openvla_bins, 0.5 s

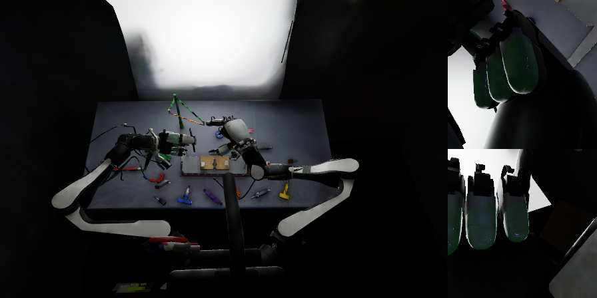R -53 -46 1057, -99 8 13, 7 100 -7, 92, tips 24 128 69, 29 9 81, 15 70 -3, 30 67 -19, 44 66 -31. L -123 -33 1068, 100 -3 -8, 8 4 100, 32, tips 8 -103 86, 6 -45 89, 16 -80 19, 36 -79 13, 54 -79 7. Camera 1203, 2 -46 -89

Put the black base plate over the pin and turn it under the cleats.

128 128 128 128 129 129 236 128 128 128 128 128 128 128 128 128 128 128 128 128 128 128 133 122 125 123 133 119 0 128 128 128 128 128 128 128 128 128 128 128 128 128 128 128
